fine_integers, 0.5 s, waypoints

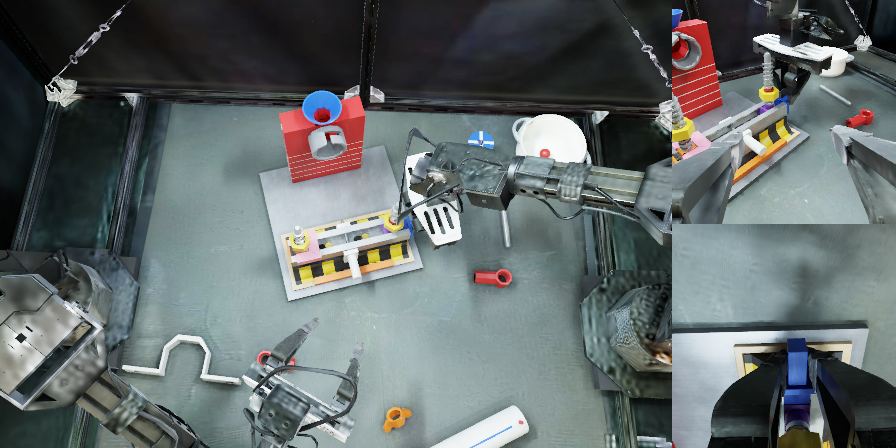R 165 -100 63, 1 -1 -100, -95 -30 -1, 11. L -55 31 185, 89 -46 -8, -46 -89 4, 58. Camera -180 24 943, 36 2 -93, 5 -100 0
16516,-10042,6279,25280,-18576,292,1099,-5505,3132,18527,20297,-4464,18590,5814

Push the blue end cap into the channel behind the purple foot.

16440,-9854,6273,25266,-18583,305,2379,-5505,3132,18526,20282,-4472,18587,5890
